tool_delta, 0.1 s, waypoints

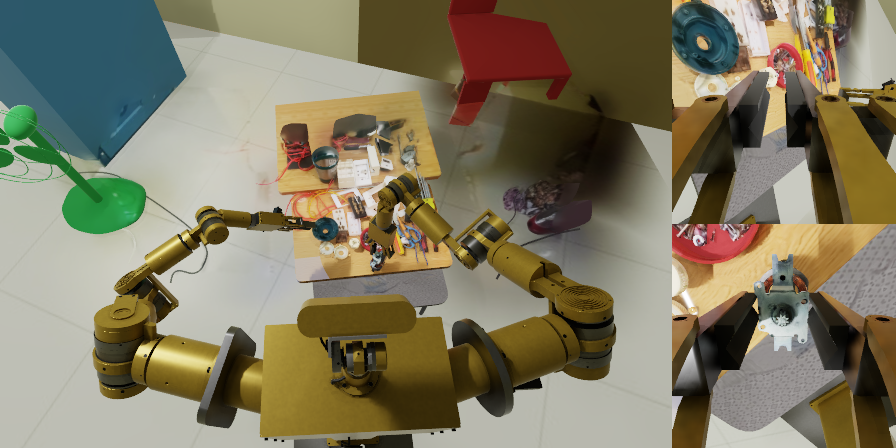R 124 1304 611, 0 100 -1, 78 -1 -62, 36. L -124 1181 669, 71 65 27, 70 -70 -14, 12. Camera 1404, -2 87 50, 100 2 0

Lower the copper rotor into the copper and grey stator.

R501501504500500501490 L498499501500501500502
